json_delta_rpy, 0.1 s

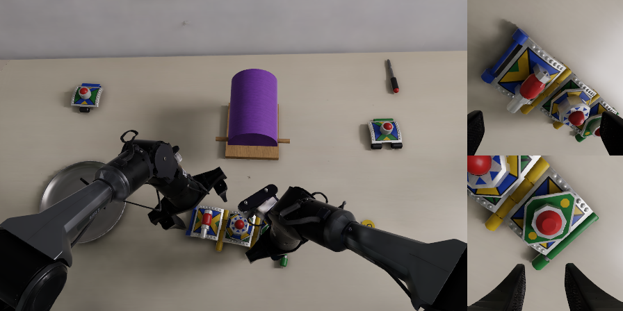R 185 -76 77, 0 0 -100, 52 -86 0, 33. L 251 88 100, -10 -30 -95, 51 -83 21, 95. Camera 10 -1 872, 43 3 -90, 1 -100 -3

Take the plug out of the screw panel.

{"right": {"position": {"x": -2.4, "y": -0.4, "z": -1.0}, "rotation": {"roll": -0.1, "pitch": 0.0, "yaw": -3.7}, "grip": 0.32}, "left": {"position": {"x": -1.8, "y": -4.6, "z": -2.8}, "rotation": {"roll": -0.6, "pitch": 1.7, "yaw": 3.6}, "grip": 0.96}}
